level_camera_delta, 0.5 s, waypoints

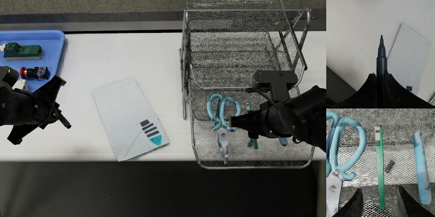R 200 545 332, 1 89 46, 100 0 -2, 33. L -251 535 363, 9 86 50, 61 -44 66, 11. Camera 703, -1 82 57, 100 2 0

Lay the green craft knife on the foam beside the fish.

R503543534500498499501 L500500500500500500489
